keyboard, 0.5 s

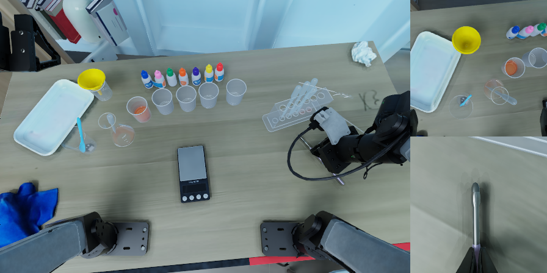R 279 533 152, -24 94 24, 82 6 57, 5. L -281 260 220, 3 90 43, 100 -3 -1, 98. Camera 553, -1 94 34, 100 1 0

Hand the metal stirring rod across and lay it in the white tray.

R> a87 r72 w5 i12 e17 j20 x5 L> d104 f30 s21 k11 e5 l24 x41
